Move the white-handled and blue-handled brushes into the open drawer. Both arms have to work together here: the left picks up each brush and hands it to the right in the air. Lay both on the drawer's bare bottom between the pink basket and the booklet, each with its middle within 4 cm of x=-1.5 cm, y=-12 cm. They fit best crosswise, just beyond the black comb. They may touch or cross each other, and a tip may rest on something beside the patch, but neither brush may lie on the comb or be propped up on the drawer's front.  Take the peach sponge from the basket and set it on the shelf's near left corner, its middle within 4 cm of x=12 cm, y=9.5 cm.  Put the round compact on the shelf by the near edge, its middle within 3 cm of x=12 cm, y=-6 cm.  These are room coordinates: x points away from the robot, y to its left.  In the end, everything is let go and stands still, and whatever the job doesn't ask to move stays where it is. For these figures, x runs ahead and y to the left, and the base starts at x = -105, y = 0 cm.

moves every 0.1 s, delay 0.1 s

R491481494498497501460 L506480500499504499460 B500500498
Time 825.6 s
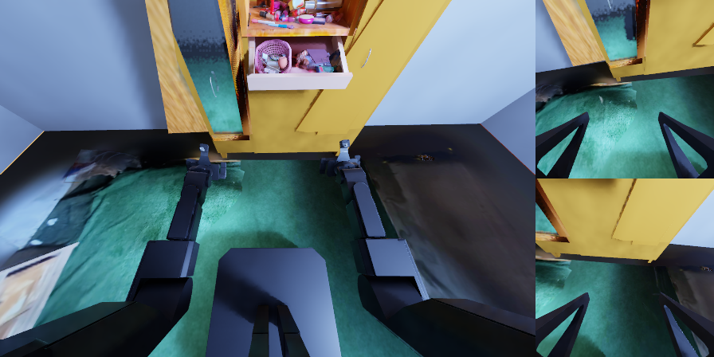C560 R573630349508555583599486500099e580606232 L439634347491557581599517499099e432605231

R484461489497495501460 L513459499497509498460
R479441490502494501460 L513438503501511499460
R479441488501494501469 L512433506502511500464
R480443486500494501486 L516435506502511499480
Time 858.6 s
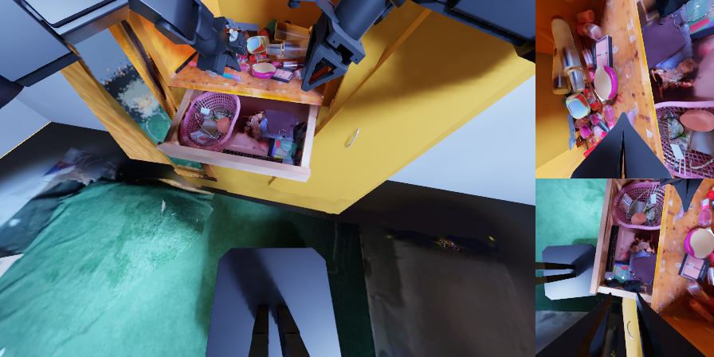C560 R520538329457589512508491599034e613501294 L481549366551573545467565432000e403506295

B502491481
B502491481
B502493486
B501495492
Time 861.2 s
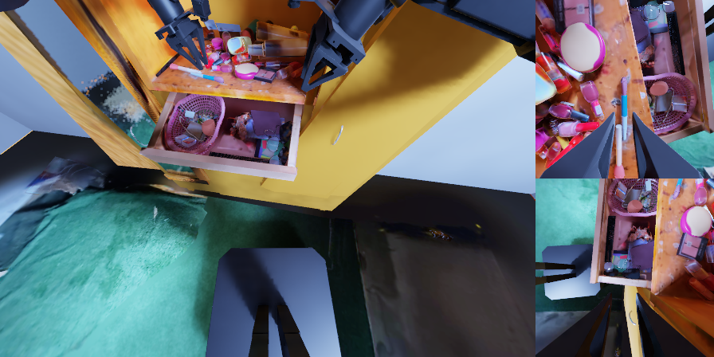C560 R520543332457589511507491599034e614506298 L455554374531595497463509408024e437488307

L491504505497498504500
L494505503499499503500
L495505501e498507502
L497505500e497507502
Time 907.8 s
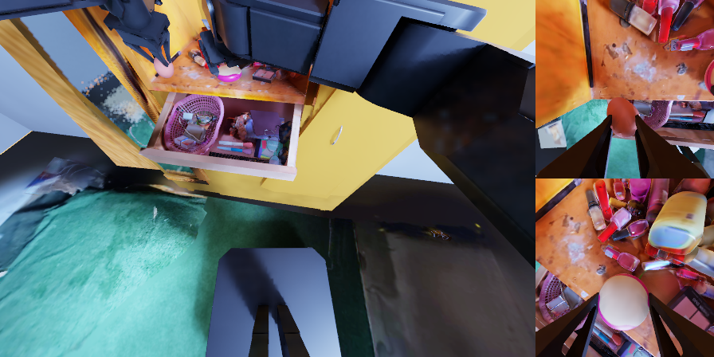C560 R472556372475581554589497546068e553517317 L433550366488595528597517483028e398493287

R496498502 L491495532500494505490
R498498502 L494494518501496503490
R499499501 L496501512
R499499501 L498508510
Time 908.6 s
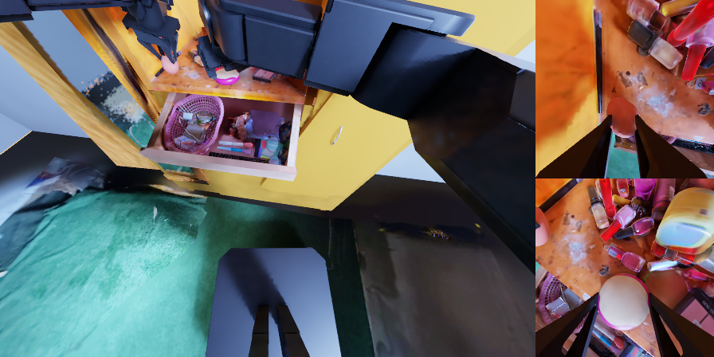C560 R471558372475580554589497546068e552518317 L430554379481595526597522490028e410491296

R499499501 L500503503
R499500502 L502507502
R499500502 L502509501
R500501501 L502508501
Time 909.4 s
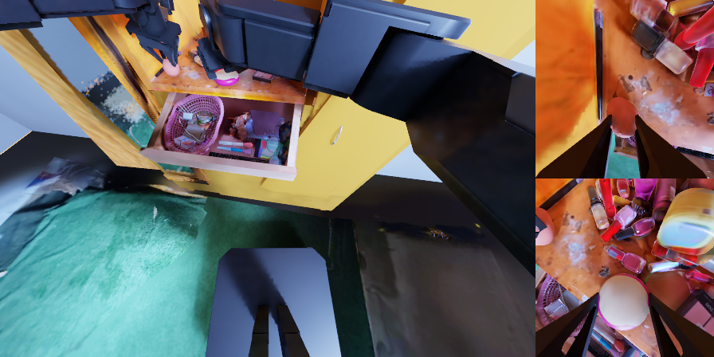C560 R471558373475579555589497546068e552519317 L429557380481595526597522491028e411493297

L503500500
L503500500
L503500500
L503499500
L502499500
hold
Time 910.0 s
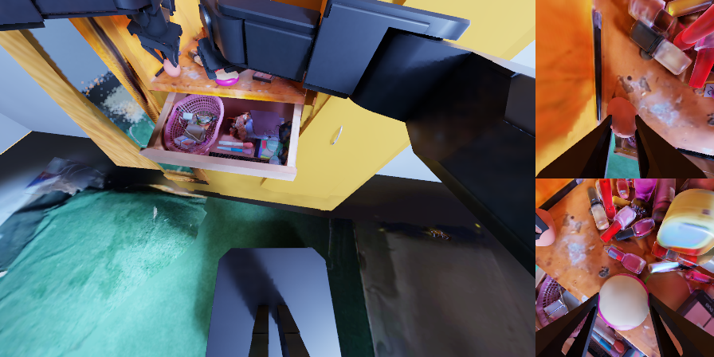C560 R471558373474579555589497546068e552520317 L429557380481594526597522490028e411493297

hold
R501500500500501500523 L500500500500500500515
R501500500500501500523 L500500500500500500515
R500500500500500499521 L500500500500500500511
R500496502501500499505
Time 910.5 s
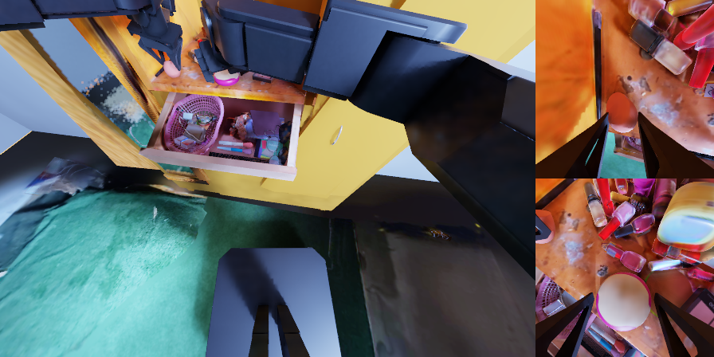C560 R471560372475580554589497545087e552520317 L429557380481595526597523490041e411493297

R500494502
R499495501
R499495501
R498486499 L502489498
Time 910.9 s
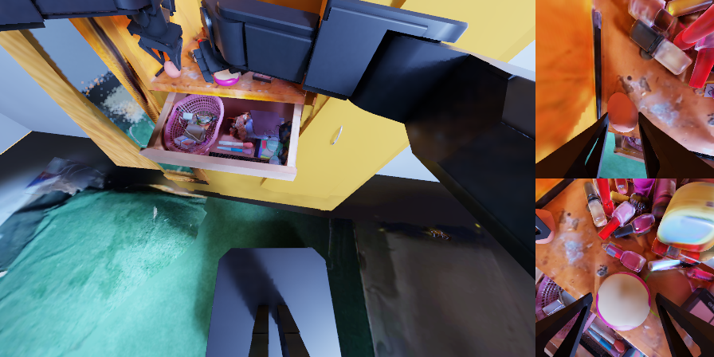C560 R471559372475580555589497545089e552519317 L429557380481595526597522490041e411492297

R498477497 L504478496
R500471489 L506471490504503498500
R501474480 L506472484506505497500
R504482469501497501500 L501483473506506495500
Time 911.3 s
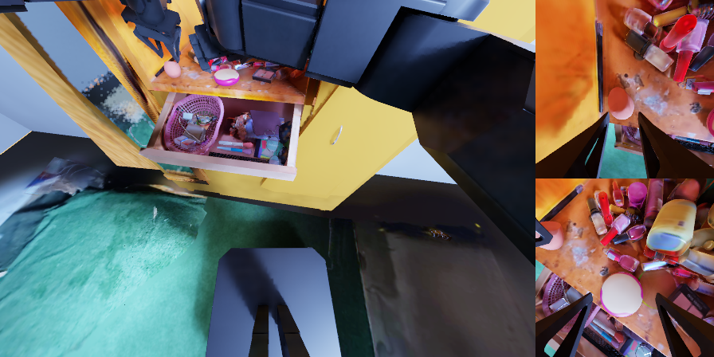C560 R471551370477580556590495544089e552515316 L432550378482594528597523488041e409489295

R512488470 L498488472507506494500
R514490474 L502489473507507495500
R507495484 L504490485505505497500
R505495486 L504490488504504497500
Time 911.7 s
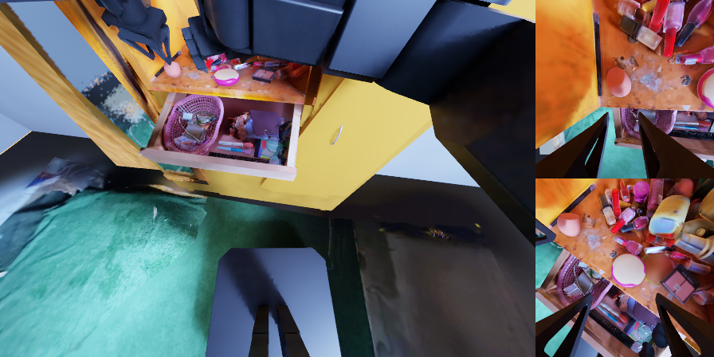C560 R474547359475579556589496545089e557512317 L431548368489593536597518483041e399488285

R508497487 L502489490505503497500
R509495488 L499489488505503497500
R508496490 L497490490505502498500
R507497492 L499491492504502498500
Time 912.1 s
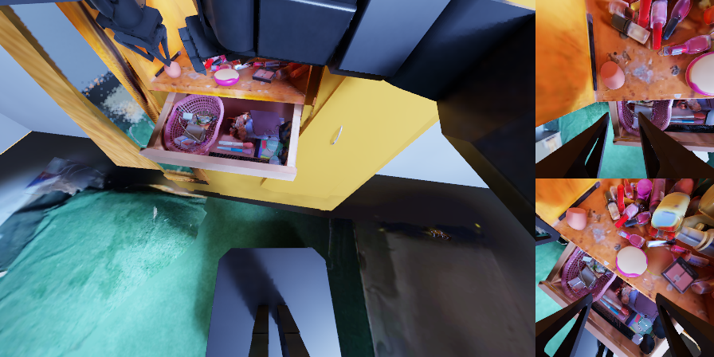C560 R475545354475579555589496546089e558510316 L433547364494592540597515479041e394489281

R507498493 L500490494504502498500
R507497495 L499490495504502498500
R507497495 L498490495504502499500
R507498495e506490499 L498491495504501499500
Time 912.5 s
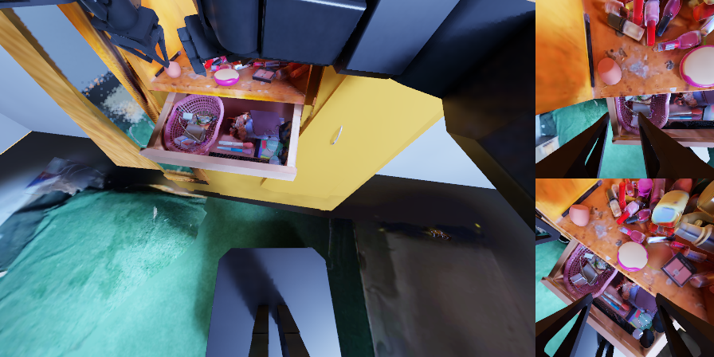C560 R476544351475579555589496546089e559509316 L433547361497591542596514477041e392489278

R506499496e506490499 L498491497504501499500
R506499499 L498491499503501499500
R505500501 L497491501503500500500
R505501501 L497491502503499500500
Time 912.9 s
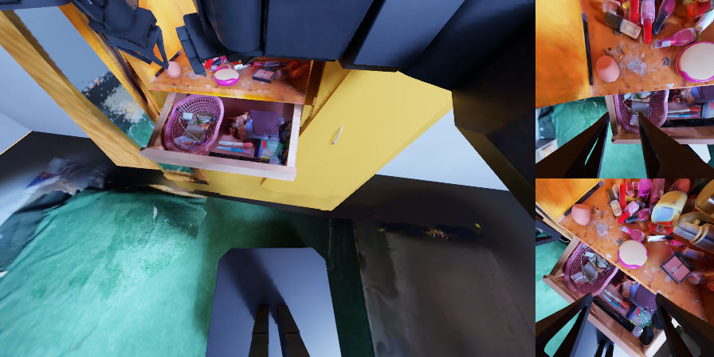C560 R476543349475579556589496546089e560506316 L434546359499590543596513475041e390489276

R505501501 L497491502
R505501501 L497492502
R504501501 L497494501
L498497500
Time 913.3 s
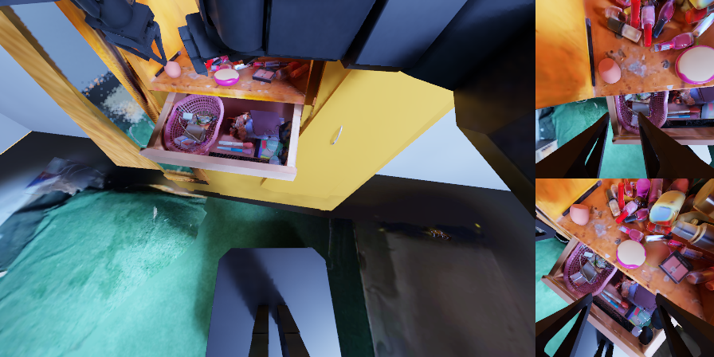C560 R477544350475579556589496546089e560506316 L433545360498590545596514476041e390489276

hold
hold
hold
hold
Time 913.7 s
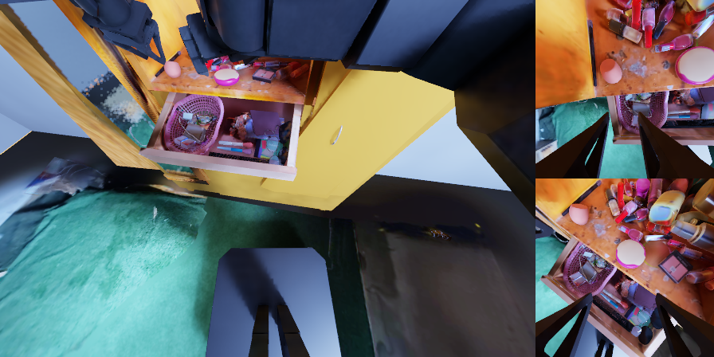C560 R478544350475579556589496546089e561506316 L433544360498589545596514476041e390489276

hold
hold
hold
hold
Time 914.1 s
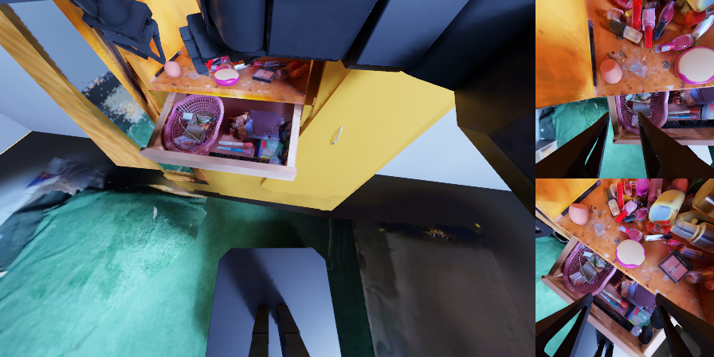C560 R478544350475579556589496546089e561506316 L433544360498589545596514476041e390489276

hold
hold
hold
hold
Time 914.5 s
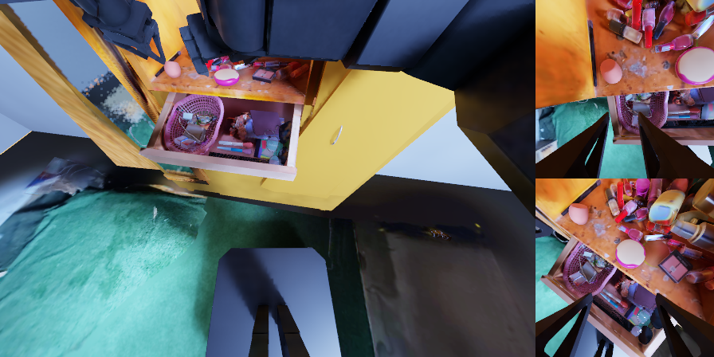C560 R478544350475579556589496546089e561506316 L433544360498589545596514476041e390489276

hold
hold
hold
hold
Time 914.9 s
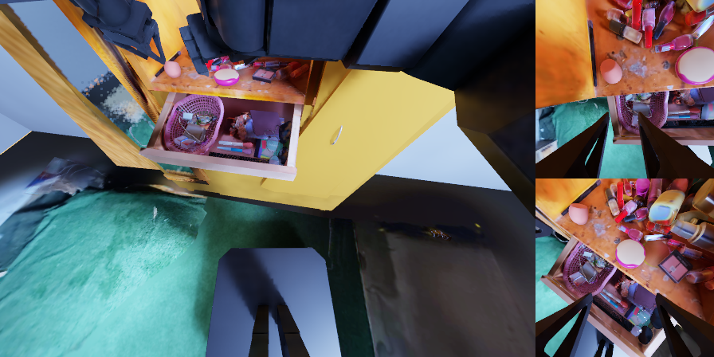C560 R478544350475579556589496546089e561506316 L433544360498589545596514476041e390489276

done
